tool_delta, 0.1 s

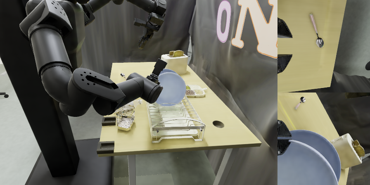R 85 422 854, 13 36 92, 88 38 -27, 4. L 10 315 1249, -42 81 41, -4 -46 89, 32. Camera 614, 0 50 87, 100 0 0

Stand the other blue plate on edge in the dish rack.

R499500500500500500496 L500500500500500500501
